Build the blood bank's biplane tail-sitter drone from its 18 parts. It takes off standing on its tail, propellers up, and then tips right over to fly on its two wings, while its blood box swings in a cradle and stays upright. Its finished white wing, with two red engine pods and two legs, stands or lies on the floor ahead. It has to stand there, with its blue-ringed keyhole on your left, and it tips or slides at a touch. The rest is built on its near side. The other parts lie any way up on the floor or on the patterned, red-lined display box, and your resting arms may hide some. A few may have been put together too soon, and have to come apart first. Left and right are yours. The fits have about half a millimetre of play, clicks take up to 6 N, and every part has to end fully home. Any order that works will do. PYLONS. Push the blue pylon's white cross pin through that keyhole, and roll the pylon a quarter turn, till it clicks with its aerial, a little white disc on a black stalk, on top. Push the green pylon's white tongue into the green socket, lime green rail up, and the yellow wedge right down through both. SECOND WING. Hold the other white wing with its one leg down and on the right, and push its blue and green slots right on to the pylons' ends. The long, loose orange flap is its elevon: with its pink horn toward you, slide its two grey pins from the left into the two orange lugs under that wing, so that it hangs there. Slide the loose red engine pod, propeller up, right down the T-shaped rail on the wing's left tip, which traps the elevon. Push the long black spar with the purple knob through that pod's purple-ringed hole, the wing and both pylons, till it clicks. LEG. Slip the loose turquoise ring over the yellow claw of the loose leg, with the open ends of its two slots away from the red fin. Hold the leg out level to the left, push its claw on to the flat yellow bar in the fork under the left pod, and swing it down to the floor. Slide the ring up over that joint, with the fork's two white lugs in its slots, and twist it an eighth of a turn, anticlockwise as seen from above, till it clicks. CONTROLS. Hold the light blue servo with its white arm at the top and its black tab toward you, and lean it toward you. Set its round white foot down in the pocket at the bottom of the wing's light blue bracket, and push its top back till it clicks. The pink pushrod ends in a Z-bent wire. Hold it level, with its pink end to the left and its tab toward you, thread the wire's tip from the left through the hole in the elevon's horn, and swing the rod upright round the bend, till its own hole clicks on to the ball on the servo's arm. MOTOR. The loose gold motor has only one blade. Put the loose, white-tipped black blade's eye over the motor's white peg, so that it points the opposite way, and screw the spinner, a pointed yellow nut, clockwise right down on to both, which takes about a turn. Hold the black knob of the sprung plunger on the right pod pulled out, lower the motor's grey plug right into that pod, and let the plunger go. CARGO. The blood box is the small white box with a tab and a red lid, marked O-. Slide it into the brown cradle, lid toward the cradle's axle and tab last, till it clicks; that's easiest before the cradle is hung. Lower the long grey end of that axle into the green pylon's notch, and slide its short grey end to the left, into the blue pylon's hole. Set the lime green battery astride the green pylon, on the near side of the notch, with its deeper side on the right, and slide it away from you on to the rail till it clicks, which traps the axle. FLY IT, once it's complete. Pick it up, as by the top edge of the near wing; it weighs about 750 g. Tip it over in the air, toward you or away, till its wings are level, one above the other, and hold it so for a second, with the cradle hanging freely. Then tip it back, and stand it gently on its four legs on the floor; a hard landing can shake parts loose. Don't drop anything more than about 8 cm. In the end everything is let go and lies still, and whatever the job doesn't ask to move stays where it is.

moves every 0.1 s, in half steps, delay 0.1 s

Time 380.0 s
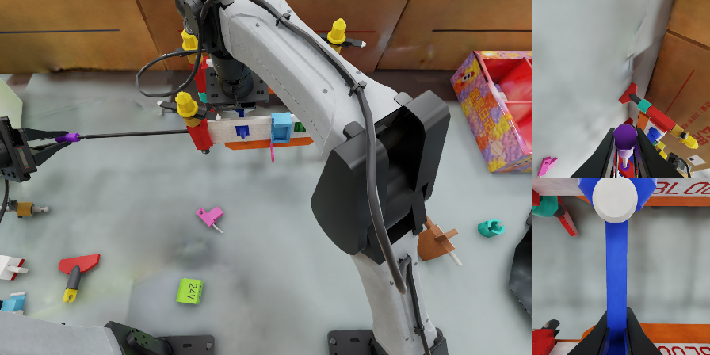C564 R486606338499596527600499507010 L406605319545560566495428570015

hold
hold
L513498499
L527498497
L540498499503500502490
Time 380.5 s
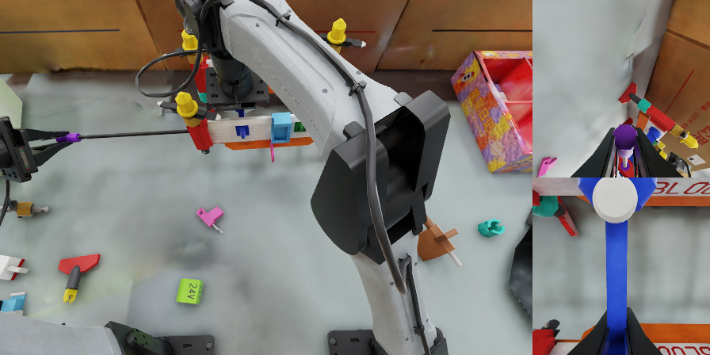C564 R486606338499596527600499507010 L407605319545560566495428569015

L543498501506500502490
L540500506
L536504511
L531508512
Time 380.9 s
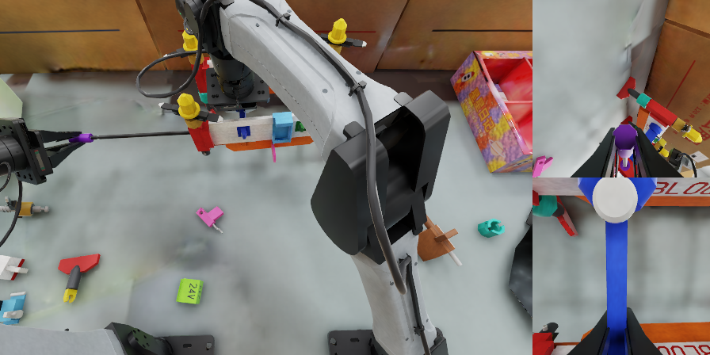C564 R487606338500596527600498507010 L414605319544559568496426567015

L519506508
L514504505
L513502502497498500490
L514502500
